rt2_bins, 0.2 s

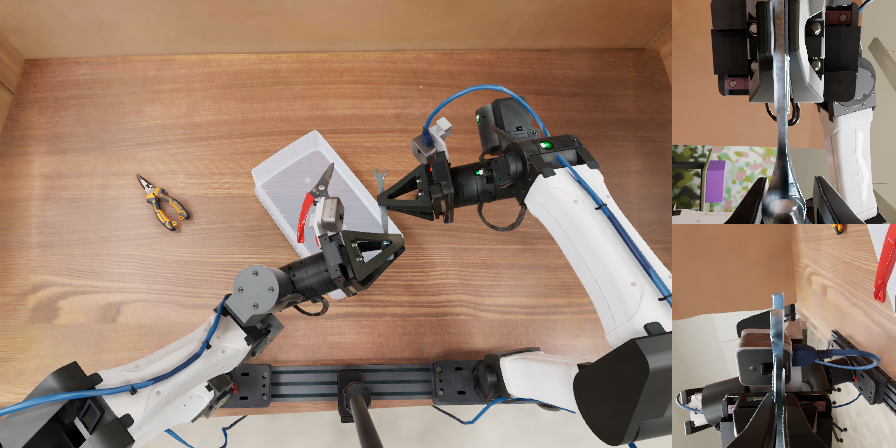R 262 -48 269, -8 96 -26, -11 -26 -96, 5. L 191 -52 283, 30 -93 20, 10 24 97, 24. Camera 62 30 788, 31 -1 -95, -2 -100 0

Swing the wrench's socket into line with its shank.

0 129 128 126 126 128 128 255 127 128 129 128 128 128 200
